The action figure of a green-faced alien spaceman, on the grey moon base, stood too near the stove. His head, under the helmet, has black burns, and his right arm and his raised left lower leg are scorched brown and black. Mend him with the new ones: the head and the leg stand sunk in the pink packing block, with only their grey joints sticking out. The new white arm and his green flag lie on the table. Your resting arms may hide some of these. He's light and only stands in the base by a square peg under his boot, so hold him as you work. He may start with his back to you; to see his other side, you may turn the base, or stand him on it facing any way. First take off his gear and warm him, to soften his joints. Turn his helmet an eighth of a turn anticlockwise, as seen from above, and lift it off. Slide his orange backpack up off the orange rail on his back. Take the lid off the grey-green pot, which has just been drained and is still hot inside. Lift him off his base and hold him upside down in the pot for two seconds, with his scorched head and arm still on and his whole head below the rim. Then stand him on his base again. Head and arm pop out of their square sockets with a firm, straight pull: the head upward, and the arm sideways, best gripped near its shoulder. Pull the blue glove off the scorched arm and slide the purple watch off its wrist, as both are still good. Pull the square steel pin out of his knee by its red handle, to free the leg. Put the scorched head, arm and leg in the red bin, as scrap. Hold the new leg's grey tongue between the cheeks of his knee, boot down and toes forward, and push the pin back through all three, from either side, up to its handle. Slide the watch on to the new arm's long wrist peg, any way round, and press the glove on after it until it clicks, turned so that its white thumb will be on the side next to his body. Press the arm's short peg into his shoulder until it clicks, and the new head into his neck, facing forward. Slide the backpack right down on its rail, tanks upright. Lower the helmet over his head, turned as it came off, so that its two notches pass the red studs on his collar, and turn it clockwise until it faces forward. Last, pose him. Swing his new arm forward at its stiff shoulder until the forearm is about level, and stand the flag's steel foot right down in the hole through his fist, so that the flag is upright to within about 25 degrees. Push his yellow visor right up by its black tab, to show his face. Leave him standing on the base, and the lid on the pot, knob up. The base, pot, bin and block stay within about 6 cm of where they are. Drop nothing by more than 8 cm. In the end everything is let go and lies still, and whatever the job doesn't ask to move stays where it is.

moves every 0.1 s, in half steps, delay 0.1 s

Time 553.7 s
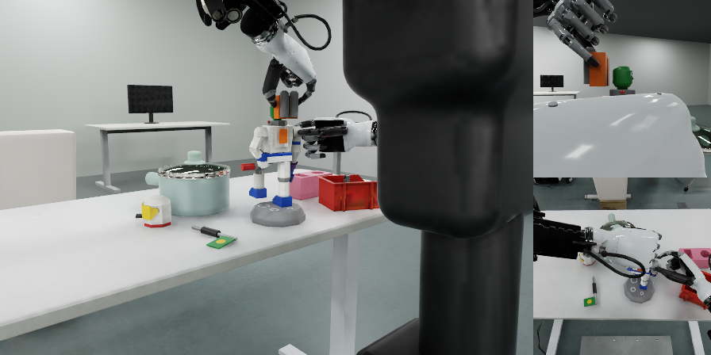C510 R516517477416466457454500589025e636503466 L510502464491591540591491540044e469426377

L499504497
L499504497
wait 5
L500504500
L502508501
L501512503
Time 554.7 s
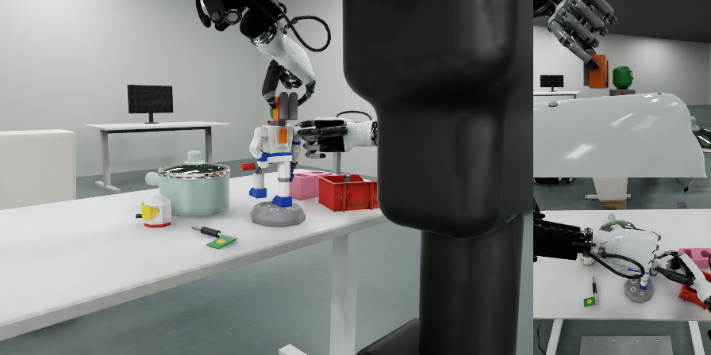C510 R516517477416466457454500589025e636503466 L510503464491591540591491540044e469427378

L501516503
L500516504
L500514504
L500510504
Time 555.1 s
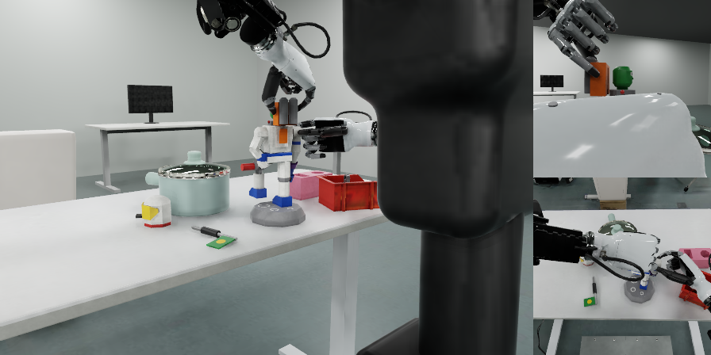C510 R516517477416466457454500589025e636503466 L510506464492591540591491540044e468428379

L498510504
L501506503
hold
hold
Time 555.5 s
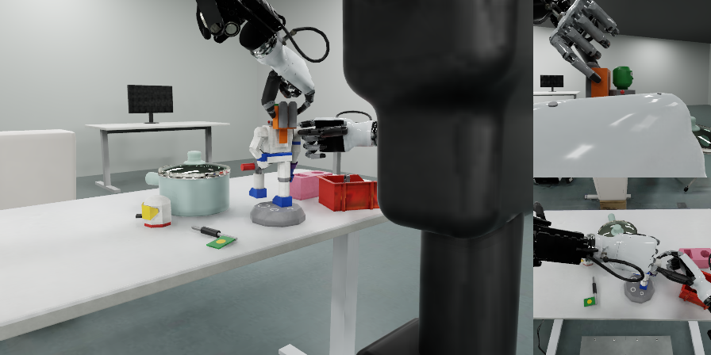C510 R516517477416466457454500589025e636503466 L510508465492591540591491540044e468429380

hold
L500502504
L499506506
L501512503
L499516502
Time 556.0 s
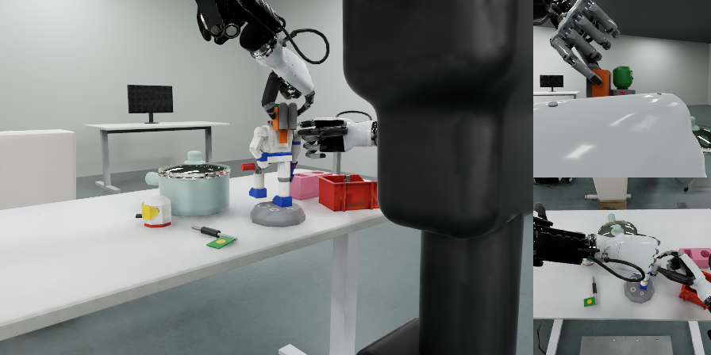C510 R516517477416466457454500589025e636503466 L510509465492591540591491540044e468430381

L499516502
L499514502
L500508500
L499504497
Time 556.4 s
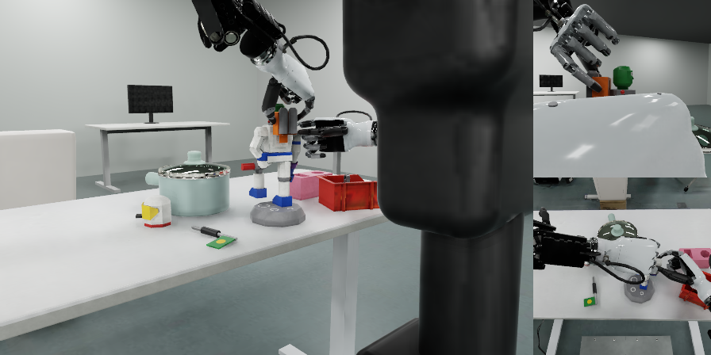C510 R516517478416467457454499589025e636503466 L510511465492591540591491540044e468431382

L500500500
hold
L500508500
L500514500
L500522500
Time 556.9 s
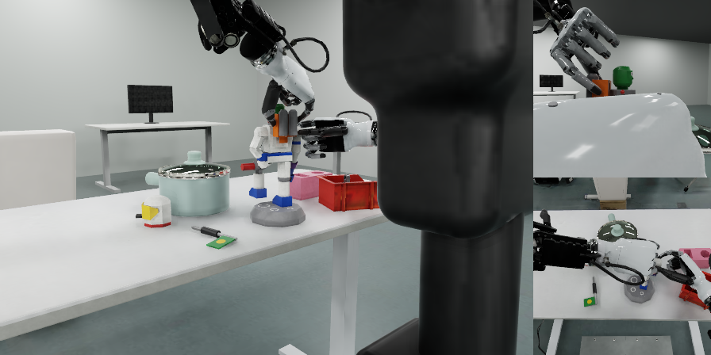C510 R516517477416466457454499589025e636503466 L510512465492591540591491540044e468432382

L499524502
L499526502
L499524502
L499516502
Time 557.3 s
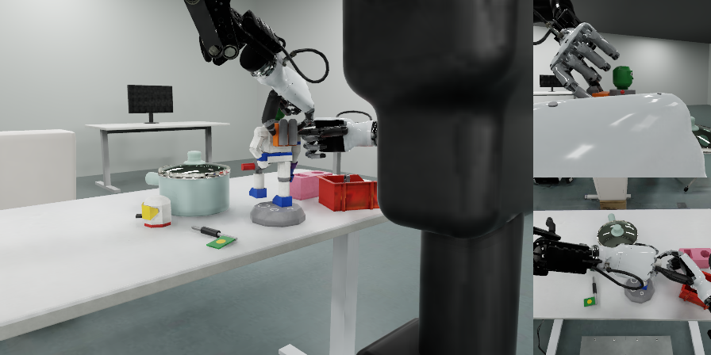C510 R516517477416466457454499589025e636503466 L510517465492591540591491540044e468435384

L499510502
L499504502
L500504500
L500504500
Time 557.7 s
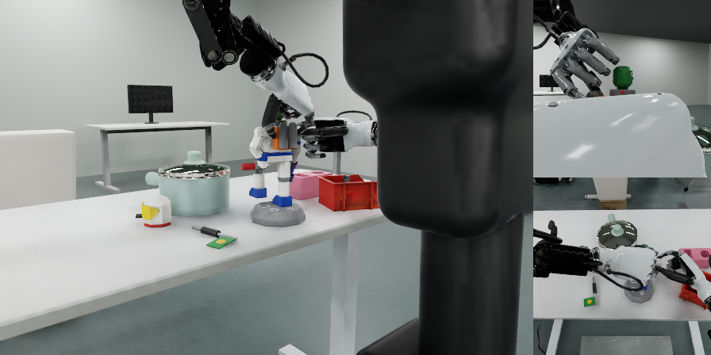C510 R516517478416467457454499589025e636503466 L510518465492591540591491540044e467436385

L500504500
L500504500
L500504500
L500504500
L500504500
L500504500
L500504500
L500504500
L500504500
L500504500
L500504500497500501524
L500504500497500501524
L500504500499500502520
L497502501500500500506
hold
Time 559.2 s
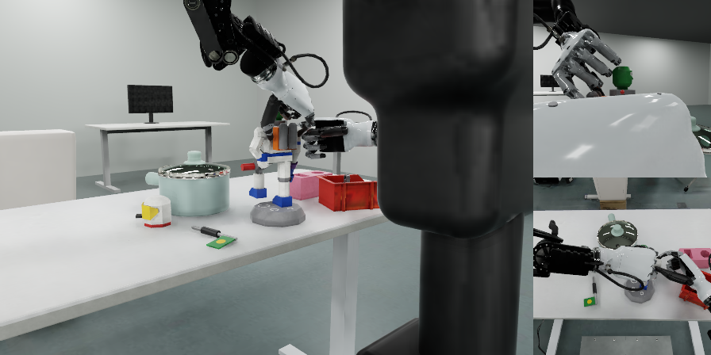C510 R516517477416466456454499589025e636503466 L510518466492592539591491540058e468436385

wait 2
L501500498
hold
L501484494
L502470487
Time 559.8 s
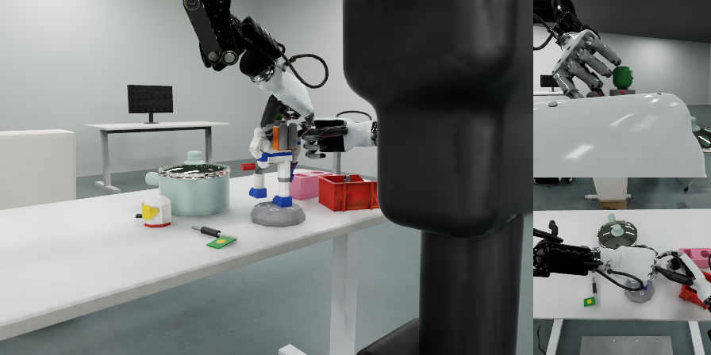C510 R516517477416466456454499589025e636503466 L510518465492592539591491540058e467435384

L496456482501496498500
L493450478502494496500
L477452475500486491505
L463458472501480485505
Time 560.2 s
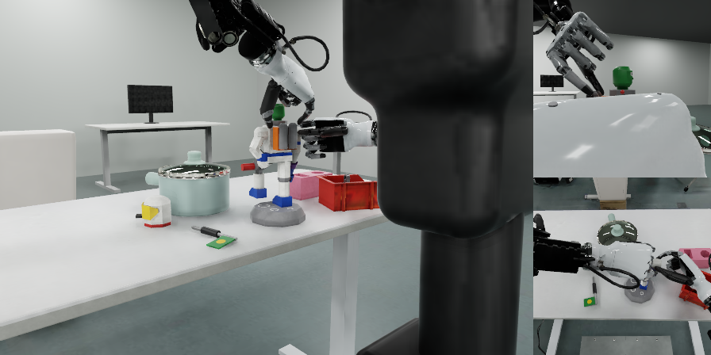C510 R516517477416467456454499589025e636503466 L509511461493592538590489543058e466431378

L435472469498462472507
L416484466498446461506
L407502471496440455508
L410514474494440454507
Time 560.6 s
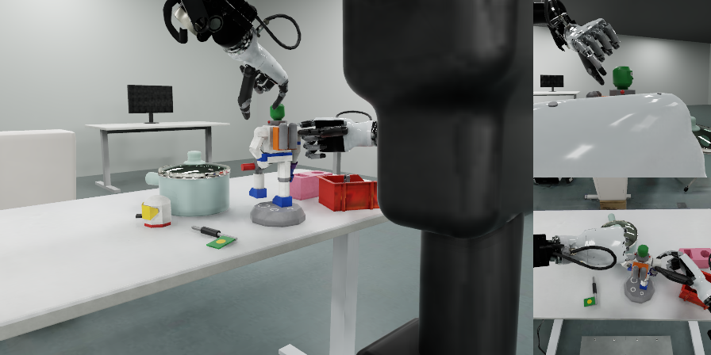C510 R516517477416466457454499589025e636503466 L493506455504593536564470571064e461432363

L412524480494440454508
L413528482494440454506e482538460
L412538488491438455507e485540472
L412542493491438457506
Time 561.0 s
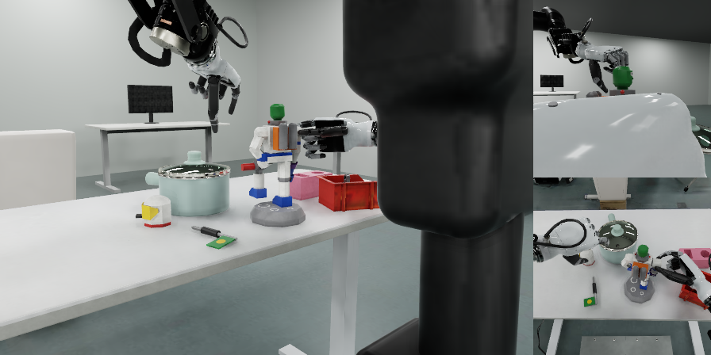C510 R516517477416466457454499589025e636503466 L477511452518591536522460589070e458438356

L419550497491440457507
L420552499491440457505
L423562506491442457500
L423566510491442457500
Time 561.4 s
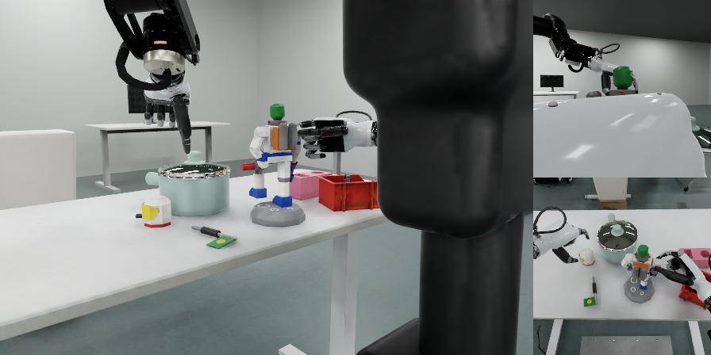C510 R516517477416466457454499589025e636503466 L457523451531585542462470588074e456446358

L427578515491442457500
L429584520491442460500e497566541
L448584523492454467500e502568544
L463578524495466475500
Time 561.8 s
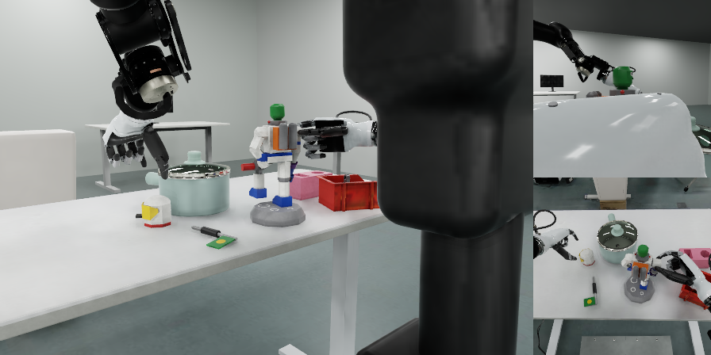C510 R516517477416466457454499589025e636503466 L444537454535579550428489568074e455455364

L481562524497480483500
L493552523497488489500
L500528513498494495500
L504508506
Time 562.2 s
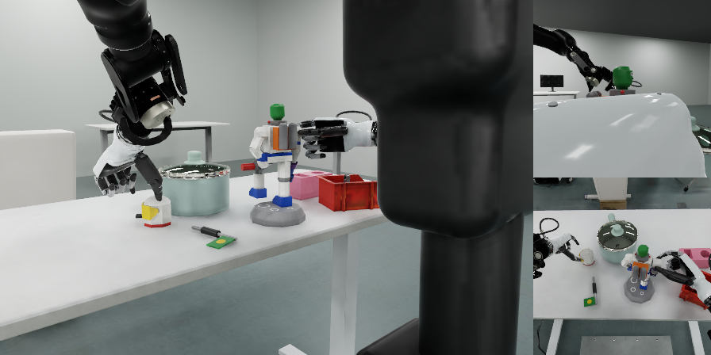C510 R516517477416466457454499589025e636503466 L440549458537577553418500557074e457464371

hold
hold
L504508509
L510516516
L517522520
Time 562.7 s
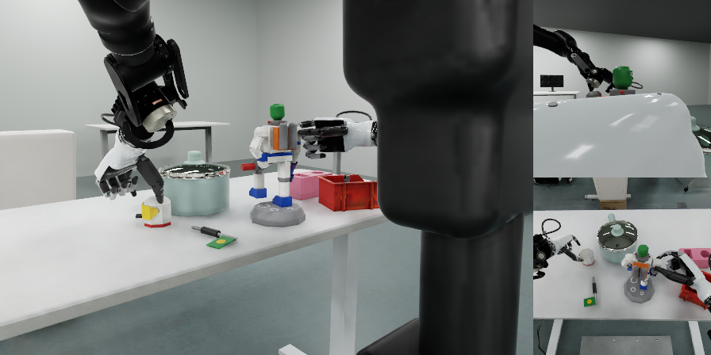C510 R516517477416466457454499589025e636503466 L440550459536577553418499557074e458466373

L517524520
L514522516
L512520513
L507510508501500498460
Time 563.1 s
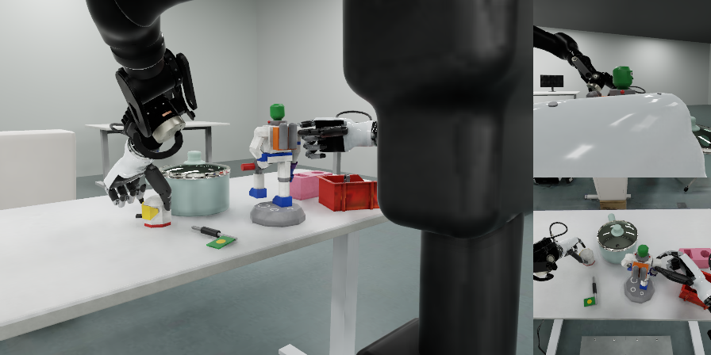C510 R516517477416466457454499589025e636503466 L442555463536577553418499557074e459470377

L504504505501500498460
L501500503502500501460
L502500501500500500460
L503500499500500500460
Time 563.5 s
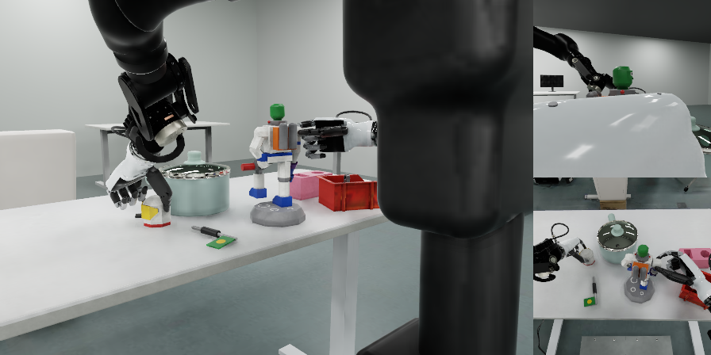C510 R516517477416466457454499589025e636503466 L443555463536576554418499557056e460470377

L502500501500500500460
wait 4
L502498501
hold
L502486501
L502474501
L497466501
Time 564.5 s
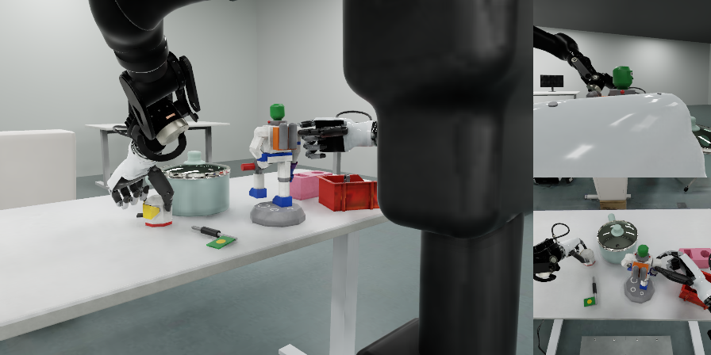C510 R516517477416466457454499589025e636503466 L444553464537576553418500557056e459469377

L496466500
L497478501
L497488501
L500496500
